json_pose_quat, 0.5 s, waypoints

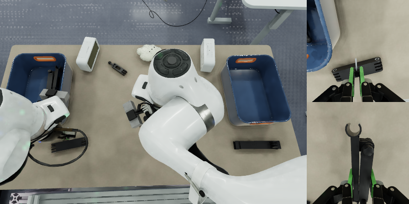R 477 -56 90, -1 0 -100, 90 43 -1, 33. L 406 290 63, 0 1 -100, -8 -100 -1, 12. Camera 300 3 717, 33 -4 -94, -2 -100 3
{"right": {"position": [0.477, -0.056, 0.090], "rotation": [0.002, -0.535, -0.845, 0.004], "gripper": 0.033}, "left": {"position": [0.406, 0.290, 0.063], "rotation": [0.006, -0.999, 0.039, -0.001], "gripper": 0.012}}

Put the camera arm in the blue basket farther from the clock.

{"right": {"position": [0.516, -0.176, 0.159], "rotation": [0.002, -0.782, -0.624, 0.004], "gripper": 0.000}, "left": {"position": [0.445, 0.156, 0.035], "rotation": [0.003, -0.993, -0.118, -0.001], "gripper": 0.000}}
